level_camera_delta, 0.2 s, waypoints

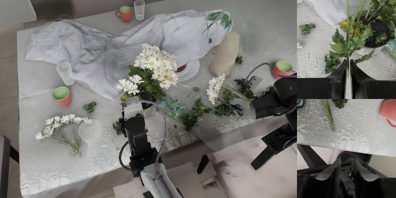R 491 752 534, 14 71 69, 58 -62 53, 21. L -65 727 451, -23 25 94, 97 -3 24, 5. Camera 867, 0 81 59, 100 0 0

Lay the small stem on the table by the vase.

R500500500500500500501 L505545470475505510497
